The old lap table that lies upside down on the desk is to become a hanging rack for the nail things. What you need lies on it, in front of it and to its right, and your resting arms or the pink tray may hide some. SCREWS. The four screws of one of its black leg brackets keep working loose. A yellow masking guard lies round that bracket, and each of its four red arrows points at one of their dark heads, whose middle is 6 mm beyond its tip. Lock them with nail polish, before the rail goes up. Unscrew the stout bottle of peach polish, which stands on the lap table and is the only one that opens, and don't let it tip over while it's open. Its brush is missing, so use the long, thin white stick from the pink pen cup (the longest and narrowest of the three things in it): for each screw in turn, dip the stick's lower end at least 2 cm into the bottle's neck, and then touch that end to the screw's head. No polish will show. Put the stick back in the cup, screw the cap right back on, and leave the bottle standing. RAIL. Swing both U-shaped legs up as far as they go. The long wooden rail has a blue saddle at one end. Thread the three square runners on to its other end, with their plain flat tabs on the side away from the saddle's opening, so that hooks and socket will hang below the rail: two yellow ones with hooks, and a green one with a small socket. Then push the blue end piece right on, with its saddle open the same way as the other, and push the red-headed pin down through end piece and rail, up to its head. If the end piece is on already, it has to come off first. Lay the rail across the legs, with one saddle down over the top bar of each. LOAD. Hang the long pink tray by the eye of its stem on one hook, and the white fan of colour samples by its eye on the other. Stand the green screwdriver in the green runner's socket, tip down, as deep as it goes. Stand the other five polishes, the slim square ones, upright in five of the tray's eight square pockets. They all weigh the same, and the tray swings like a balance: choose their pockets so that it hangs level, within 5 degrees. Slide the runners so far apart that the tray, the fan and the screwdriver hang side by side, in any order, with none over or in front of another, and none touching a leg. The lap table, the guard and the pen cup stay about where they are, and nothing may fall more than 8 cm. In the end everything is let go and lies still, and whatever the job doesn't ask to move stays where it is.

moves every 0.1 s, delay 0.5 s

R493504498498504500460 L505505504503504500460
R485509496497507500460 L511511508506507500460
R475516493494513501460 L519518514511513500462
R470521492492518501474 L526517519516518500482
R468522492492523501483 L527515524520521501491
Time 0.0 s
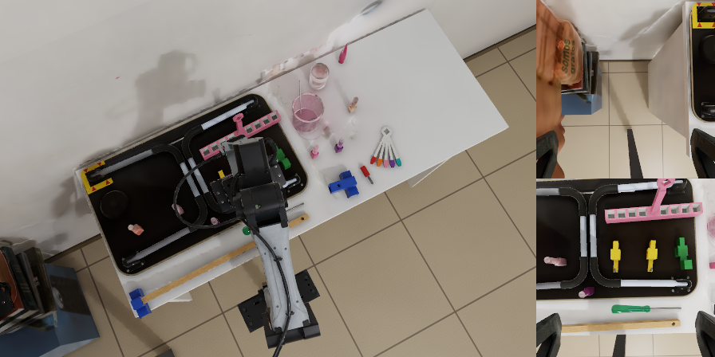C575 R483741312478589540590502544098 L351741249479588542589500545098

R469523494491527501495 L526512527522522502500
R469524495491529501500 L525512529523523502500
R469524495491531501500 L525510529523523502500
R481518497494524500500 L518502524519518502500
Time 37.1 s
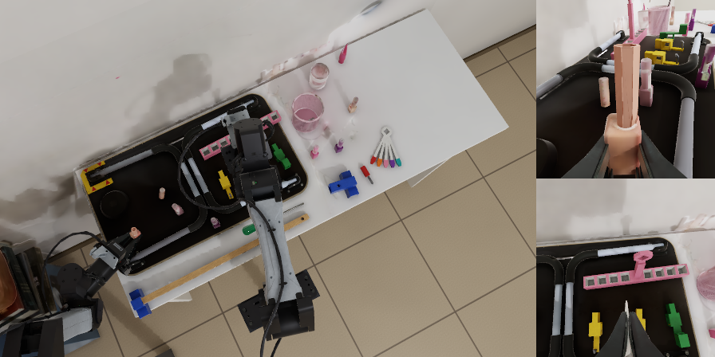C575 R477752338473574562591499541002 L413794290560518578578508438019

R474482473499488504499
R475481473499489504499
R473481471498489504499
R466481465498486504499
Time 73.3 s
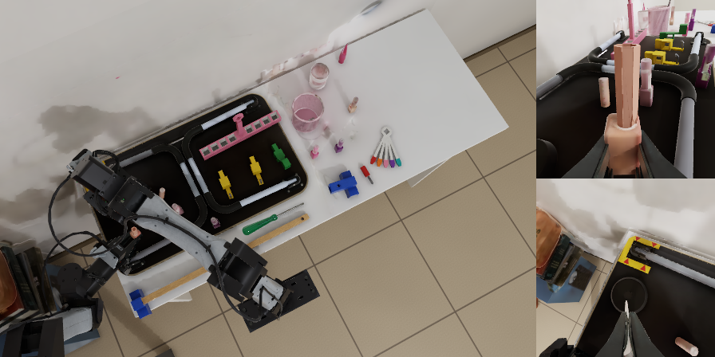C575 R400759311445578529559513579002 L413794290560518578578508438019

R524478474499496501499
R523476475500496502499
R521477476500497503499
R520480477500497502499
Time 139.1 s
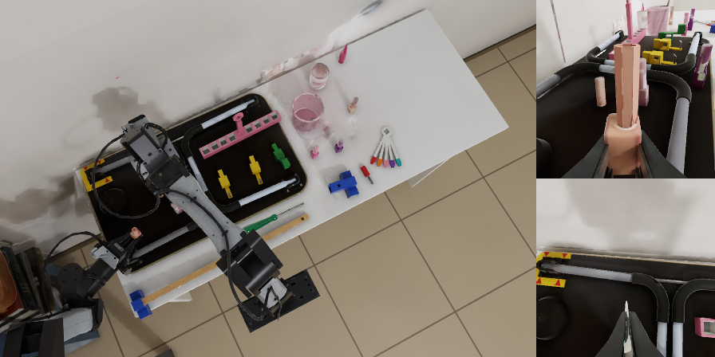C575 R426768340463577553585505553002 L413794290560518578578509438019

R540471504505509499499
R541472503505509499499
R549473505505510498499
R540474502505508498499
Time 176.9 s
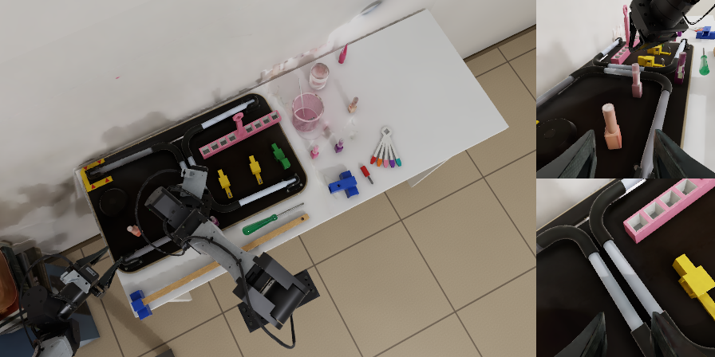C575 R450791323494570571599515493034 L402784275561518577577510437043

R506466532530480505500
R506466531530480505500
R508468530530479503500
R508468528531479502500
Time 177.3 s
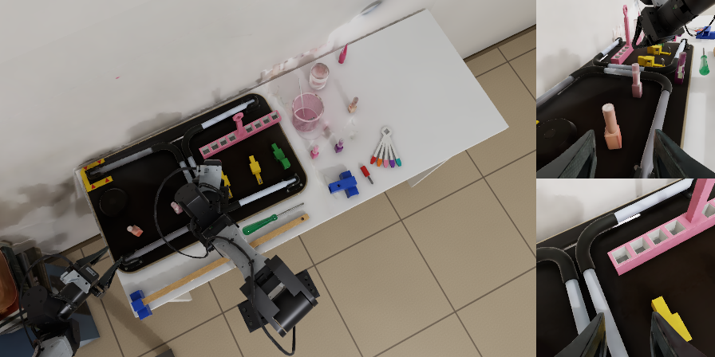C575 R459793331487558580599513507034 L402784275561518577577510437043

R510465528532479502500
R511464527533479502500
R503461518529482502500
R502460515526484501500
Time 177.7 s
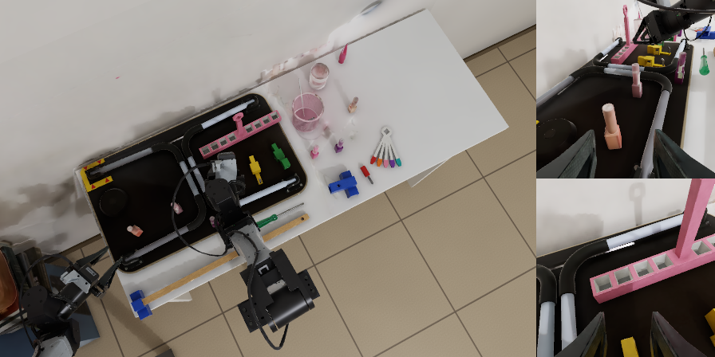C575 R468794340475544587597511522034 L402784275561518577577510437043

R502459514523486501500
R507465515520489501500
R510470515518492500500
R504472510516492500500
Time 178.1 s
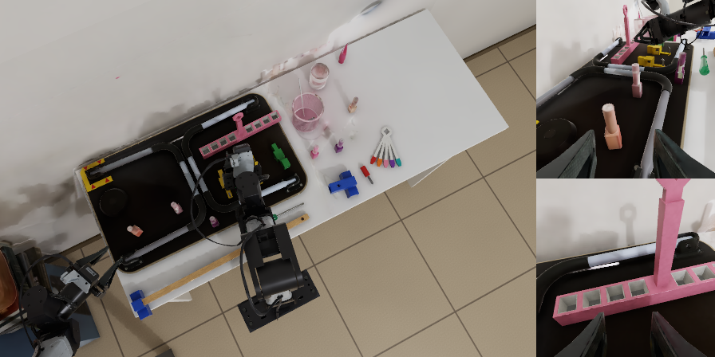C575 R475796348467532589594508532034 L402784275561518577577510437043

R502472508515492500500
R502473507514493500500
R503475507514494499500
R504477507513495499500
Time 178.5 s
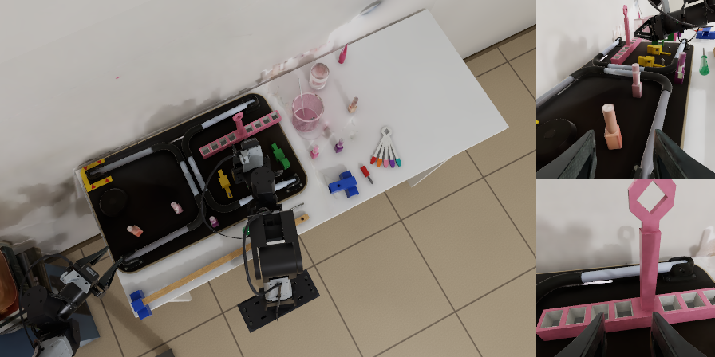C575 R478792352460524589592506540034 L402784275561518577577510437043

R504477506512495499500
R505476507512496499500
R503476505512496499500
R500479503511496499500
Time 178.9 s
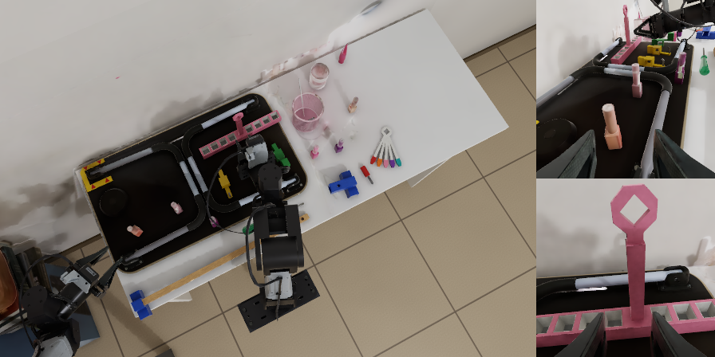C575 R480791354457520588590505543034 L402784275561518577577510437043

R499480501511496499500
R499479501511497499500
R500478501511497499500
R500478501511497499500
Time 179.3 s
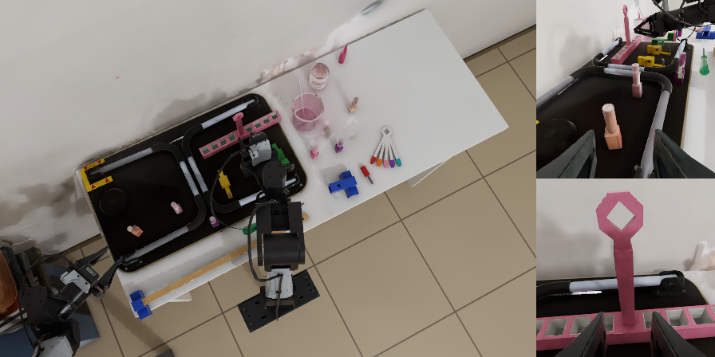C575 R482791356456519588590504544034 L402784275561518577577510437043

R500480501510498499500
R499483501508498499500
R499488500506499500500
R500492500503500500500
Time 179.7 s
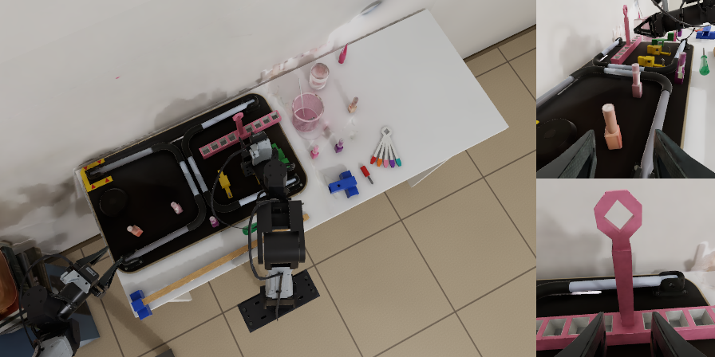C575 R482790356455517587589503545034 L402784275561518577577510437043

R501495500
hold
hold
hold
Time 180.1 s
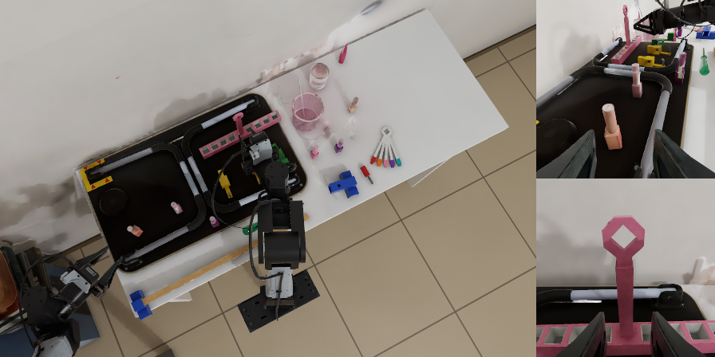C575 R481786356453512588588499547034 L402784275561518577577510437043

hold
hold
R501502500
R501503500
R501504500
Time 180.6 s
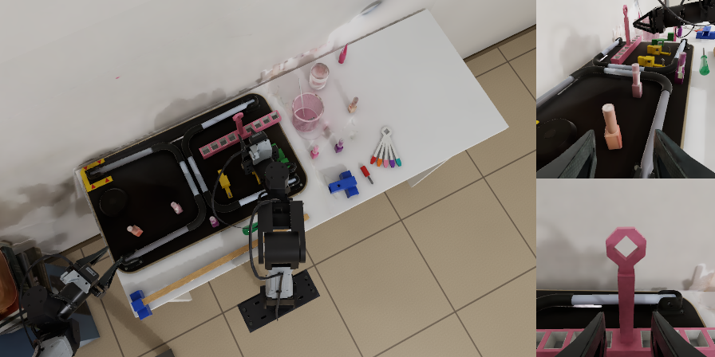C575 R481786356453511588588499547034 L402784275561518577577510437043

R500503500
hold
hold
hold
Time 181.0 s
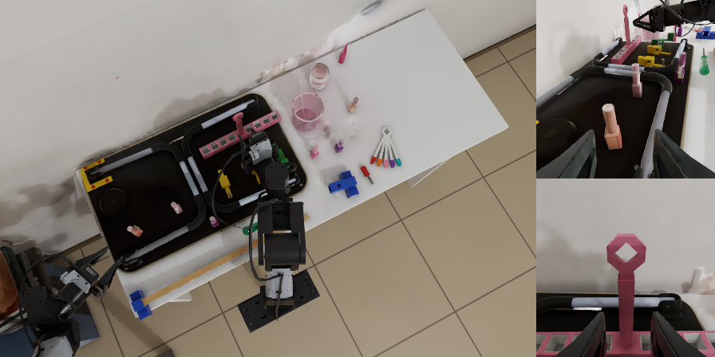C575 R481785356453510588588498547034 L402784275561518577577510437043

hold
hold
R495501507
R491501512
